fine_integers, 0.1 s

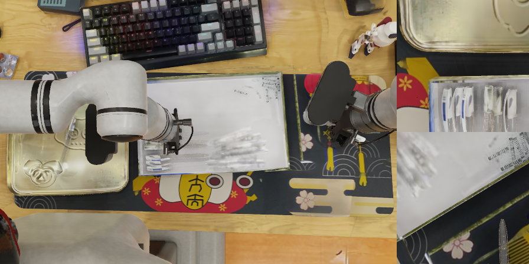R 227 -452 26, 0 0 -100, 90 -44 0, 7. L 214 -128 10, 0 -9 -100, 100 4 0, 8. Camera 149 -202 714, 10 4 -99, 0 -100 -4
22742,-45152,2609,-26619,-16659,-79,745,21371,-12838,963,21393,22172,-950,790

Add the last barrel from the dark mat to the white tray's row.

22625,-45276,5355,-26519,-16868,-61,0,21610,-12834,1037,21352,22186,-948,0
